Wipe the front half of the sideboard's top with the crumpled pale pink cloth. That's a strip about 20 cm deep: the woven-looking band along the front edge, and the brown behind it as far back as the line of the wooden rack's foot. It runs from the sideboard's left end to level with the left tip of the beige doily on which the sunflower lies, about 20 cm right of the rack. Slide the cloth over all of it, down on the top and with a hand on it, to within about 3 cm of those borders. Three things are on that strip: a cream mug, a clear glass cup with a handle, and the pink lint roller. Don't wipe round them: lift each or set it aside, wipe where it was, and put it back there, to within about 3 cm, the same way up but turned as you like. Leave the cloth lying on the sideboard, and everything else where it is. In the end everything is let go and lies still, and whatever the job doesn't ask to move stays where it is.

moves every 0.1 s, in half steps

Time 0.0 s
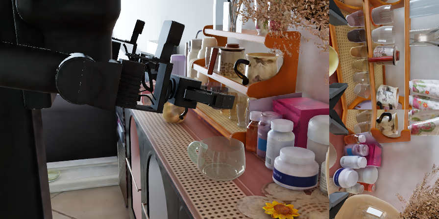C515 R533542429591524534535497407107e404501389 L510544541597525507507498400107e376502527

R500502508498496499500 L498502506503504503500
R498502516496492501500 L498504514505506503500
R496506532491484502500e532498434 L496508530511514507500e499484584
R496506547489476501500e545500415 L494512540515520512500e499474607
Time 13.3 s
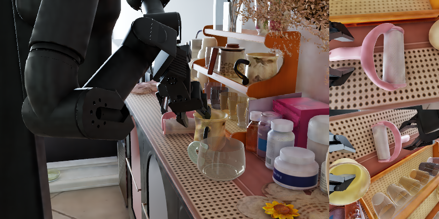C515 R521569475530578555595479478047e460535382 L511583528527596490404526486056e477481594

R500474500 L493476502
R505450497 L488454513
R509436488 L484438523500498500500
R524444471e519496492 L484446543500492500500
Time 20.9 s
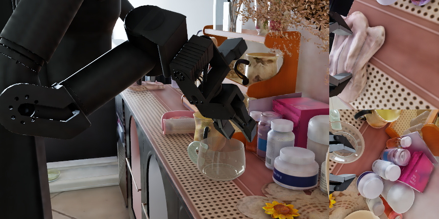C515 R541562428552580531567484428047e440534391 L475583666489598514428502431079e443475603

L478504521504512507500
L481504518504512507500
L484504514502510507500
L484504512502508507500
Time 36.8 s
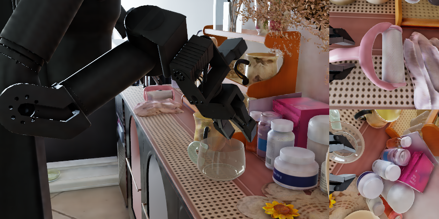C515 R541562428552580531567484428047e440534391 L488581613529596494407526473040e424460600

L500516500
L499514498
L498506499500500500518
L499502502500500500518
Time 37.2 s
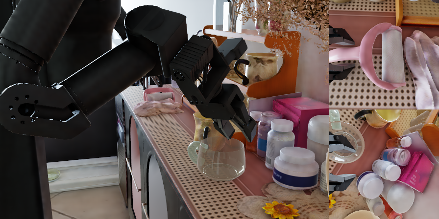C515 R541562428552580531567484428047e440534391 L488583613529596494407526473046e425461600

L500502500500500500516
L501502498498500499505
hold
hold
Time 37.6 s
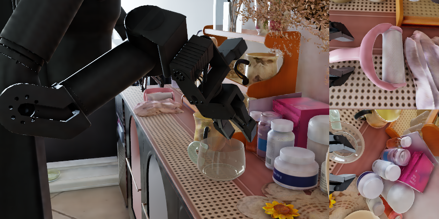C515 R541562428552580531567484428047e440534391 L488583613529596494407526473056e425461600

hold
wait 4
L496486501
L494472500
L490444499501498502500
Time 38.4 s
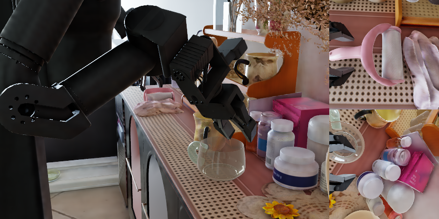C515 R541562428552580531567484428047e440534391 L487580612528596493407525473056e423458599

L491422496
L500430475496492501505
L506450454491486504505
L508472461495492503500
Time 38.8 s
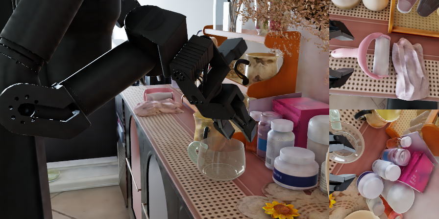C515 R541562428552580531567484428047e440534391 L486569606526596491409522466060e419450597

L513488458495492503507
L515498442490486506506
L519500426488486505500
L515498452493492504500
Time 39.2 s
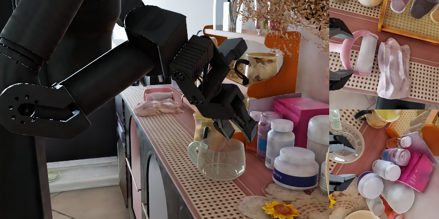C515 R541562428552580531567484428047e440534391 L488569595523596487412515456066e419451597

L515500452493492504507e497518503
L518502441490488506507e500526506
L522502423486488505505
L518500449493492502500
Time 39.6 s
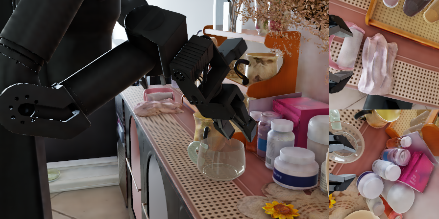C515 R541562428552580531567484428047e440534391 L490570583520596483415508448072e420455598

L517498459496492501506
L515498458493490502505
L515500458493494502500
L512500468496496501500
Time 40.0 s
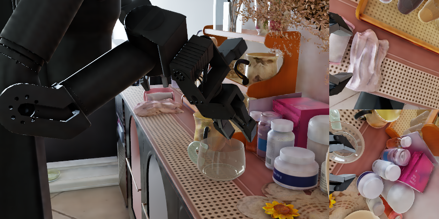C515 R541562428552580531567484428047e440534391 L492570576519596480419504442077e422458599

L511498474496496501500
L509498480
L510498484498496499500
L508498486
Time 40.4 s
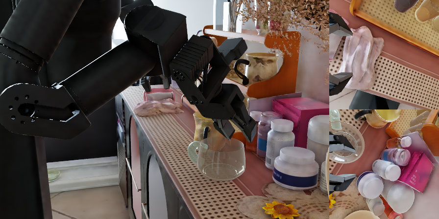C515 R541562428552580531567484428047e440534391 L493571571518596478420501440077e423460600

L508498486498498499500
L508498486498498501500
L507498487
L508496494
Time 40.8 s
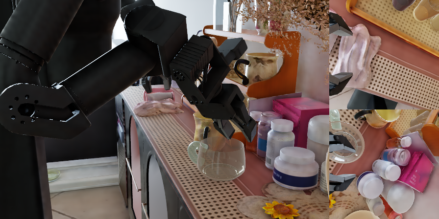C515 R541562428552580531567484428047e440534391 L494571569518596477421500439077e424461600

L505496497
L504498501
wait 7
L500508500500498500500
L499516498
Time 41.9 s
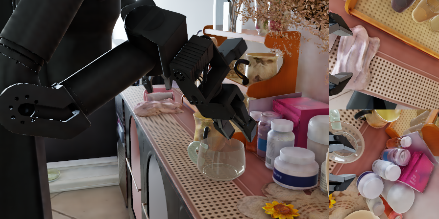C515 R541562428552580531567484428047e440534391 L495571569519596477421501438077e425462600

L495532495499496502500
L493544494
L492550492
L492550492498498501500
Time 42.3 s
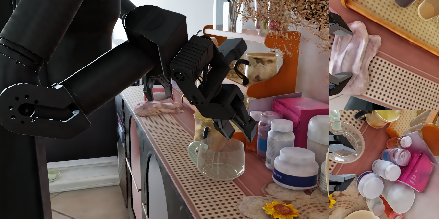C515 R541562428552580531567484428047e440534391 L495579568519596478423501437077e428466601

L492538492
L491528494
L503518472496500499500
L511512449494500498500
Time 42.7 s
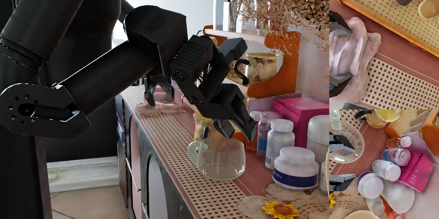C515 R541562428552580531567484428047e440534391 L497582567522595478424503436081e431470602

L513510433490502497500
L514508421486504496500
L507510417488504499500
L502510412489502501500
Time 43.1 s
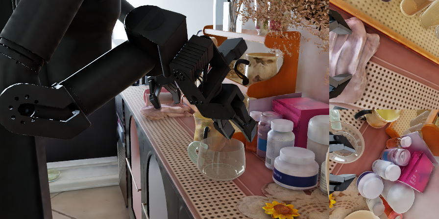C515 R541562428552580531567484428047e440534391 L503582554527593473423504436082e435475602

L497510417491502502508
L497510418491504502500
L497510418491502502500
L497510423491502502500
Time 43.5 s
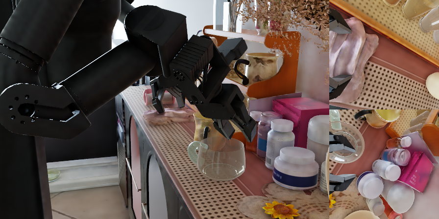C515 R541562428552580531567484428047e440534391 L506582542529591470423503436084e440481602

L497508423493504502500
L498510421493502502500
L497510423491502502500
L496510427493504502500e547532487
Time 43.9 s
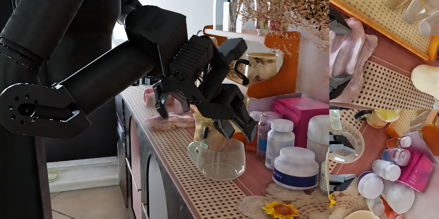C515 R541562428552580531567484428047e440534391 L510582527532588466423503437084e448488600

L497510425493502502500e550532484
L496510429493504502500
L497510431495504503500
L497510431495502503500
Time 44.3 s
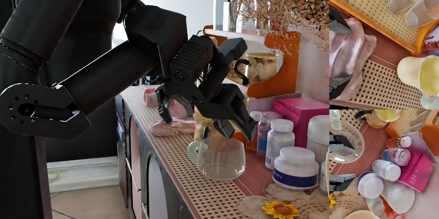C515 R541562428552580531567484428047e440534391 L513582512534586462422502437084e457495597

L496510435495502503500
L492512461
L492512467497502503500
L492512469
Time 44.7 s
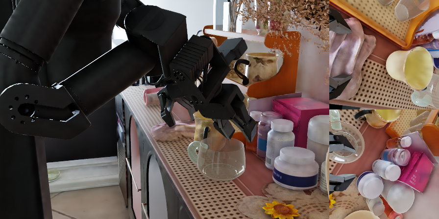C515 R541562428552580531567484428047e440534391 L515581503535585459422502438084e463501593

L490512468497500503500
L488512474
L489512480499502504500
L488512482
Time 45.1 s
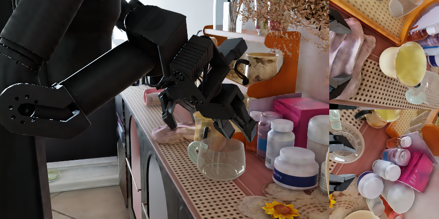C515 R541562428552580531567484428047e440534391 L516581498535584458422502438084e466503591

L488512484
L487512486499500504500
L489512487
L488512489
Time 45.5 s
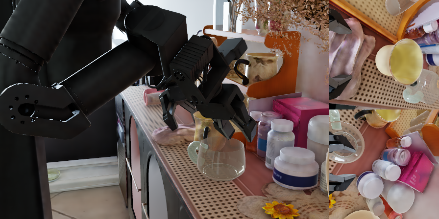C515 R541562428552580531567484428047e440534391 L517581496536583457422502438084e467505589

L487512495
L485512500
L485512502
L485512502
L485512502
L485512502
L485512502
L485512502
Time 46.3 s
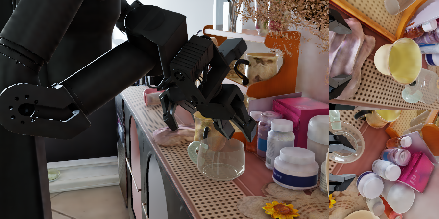C515 R541562428552580531567484428047e440534391 L517581495536583457422502438084e468505589

L485500502
L485490502
L488462505
L496436507
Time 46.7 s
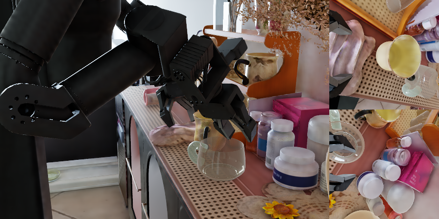C515 R541562428552580531567484428047e440534391 L514577495533584458422499438081e468503590

L505414503499502496500
L508406502
L512422487504508493490
L518442472507514489490
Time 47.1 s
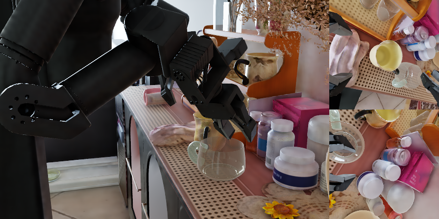C515 R541562428552580531567484428047e440534391 L515561494533584458419502441075e473498590

L517464444507524489488
L520482431507528487493e586498448
L519492428507528487487e583498443
L515496442509524488490
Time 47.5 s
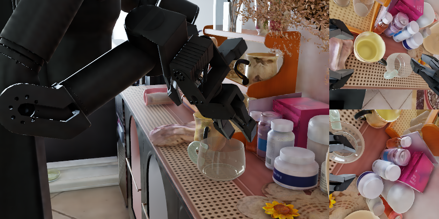C515 R541562428552580531567484428047e440534391 L519557481532584457411512457061e487499581

L511498451506518491493
L505500472503510497500
L504502478503510497492
L504502478505510495493
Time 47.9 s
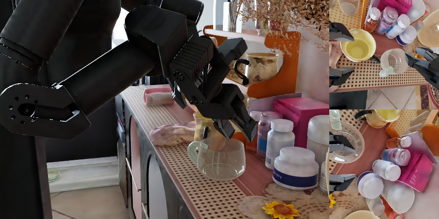C515 R541562428552580531567484428047e440534391 L520557475532584457408518465053e494499575

L502500476503510497495
L503500480502508499500
L502502484502506499500
L499502487502506499500
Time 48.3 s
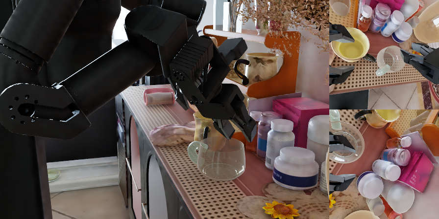C515 R541562428552580531567484428047e440534391 L521557471532584456407520470051e498499571

L499502489502506499500
L501500488502506499500
L502502486502506499500
L500502492
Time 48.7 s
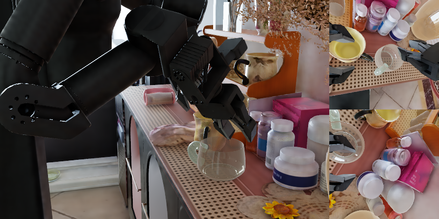C515 R541562428552580531567484428047e440534391 L522557469531584457406522474051e500498568

Le506490500
Le503490503
hold
hold
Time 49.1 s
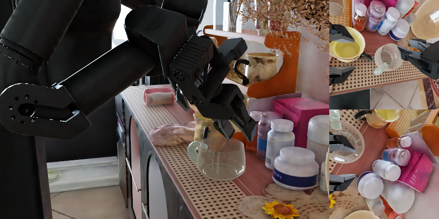C515 R541562428552580531567484428047e440534391 L522557469531585457406522475051e501497568

hold
L500514500
L500526500
L496546501
L496560501
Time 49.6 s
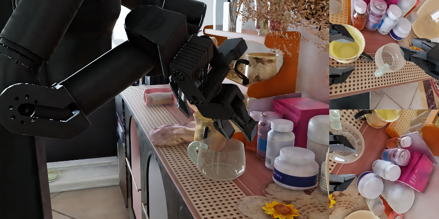C515 R541562428552580531567484428047e440534391 L523563468532584456406523475051e500499568

L493554502
L493542502
L496522501499500502460
L496508501499500502460
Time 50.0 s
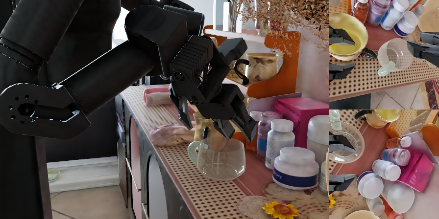C515 R541562428552580531567484428047e440534391 L522569468531584456406522475029e498502568

L498502501500500500461
L498502501500500500480
L498502501500500500491
L498500501500500500491
L498500501500500500491
L500488500
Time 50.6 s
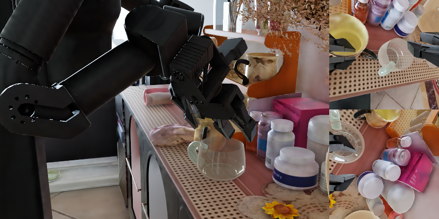C515 R541562428552580531567484428047e440534391 L522569469531584457406522475010e498502568

L500476500
L504448499
L509424496
L514430495
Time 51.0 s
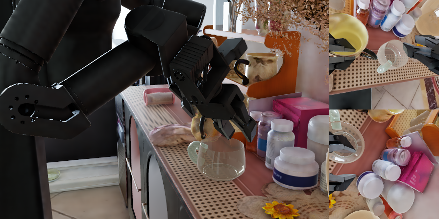C515 R541562428552580531567484428047e440534391 L520561469530585457405520475010e499499568

L512448493e517470498
L507472496e513478497
L509486496
L505494497
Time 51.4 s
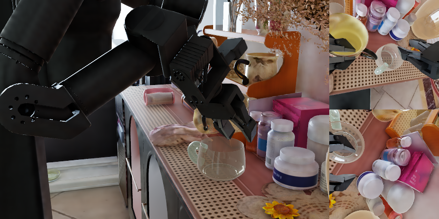C515 R541562428552580531567484428047e440534391 L521556469531585457406521475010e501496568

L503494497
L503494497
L503494497
L503496497
L503496497
L502498499
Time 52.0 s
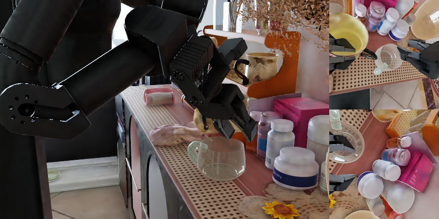C515 R541562428552580531567484428047e440534391 L521556469531585457406522475010e501495568

hold
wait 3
L495500513
L491500527
L483502549501504502491
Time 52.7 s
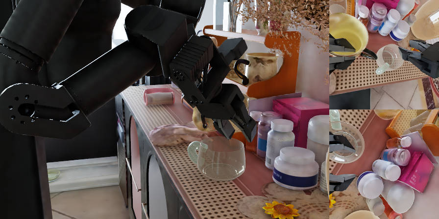C515 R541562428552580531567484428047e440534391 L520556472531584456405522476010e499494572

L477502564502506501491
L480502561
L478502560500504500491
L475502566499506502491
